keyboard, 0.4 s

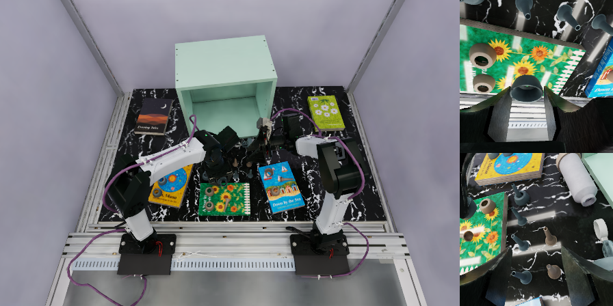R 55 855 500, -97 23 0, 7 27 96, 57. L -48 855 381, 10 99 13, 95 -13 29, 37. Camera 957, -2 86 51, 100 2 0

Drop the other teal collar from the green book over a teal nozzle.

R> d4 r14 s11 k16 e4 j4 L> d4 w7 i11 e10 l6 x13
